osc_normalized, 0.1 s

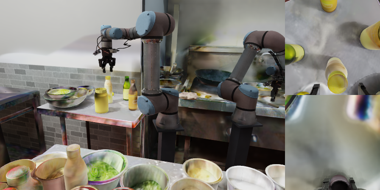R 371 -801 17, 0 1 -100, -57 82 1, 32. L 370 631 285, 0 1 -100, -65 76 0, 61. Camera -1080 583 539, 95 -14 -29, -14 -99 1

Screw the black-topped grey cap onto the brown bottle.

[0.008, 0.006, 0.156, 0.000, 0.000, 0.000, 1.00, 0.000, 0.000, 0.000, 0.000, 0.000, 0.000, -0.41]
